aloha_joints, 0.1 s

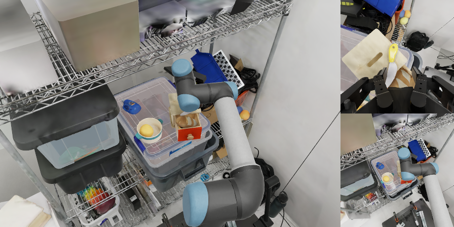R joints -201 -80 72 -96 -105 41, 600 -156 434, 11 -33 -94, -90 -43 4, 54. Camera -99 352 1318, 58 -32 -74, -48 -88 1
[-3.509, -1.396, 1.263, -1.674, -1.840, 0.721, 0.63]

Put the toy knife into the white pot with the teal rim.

[-3.465, -1.380, 1.334, -1.908, -1.988, 0.835, 0.54]
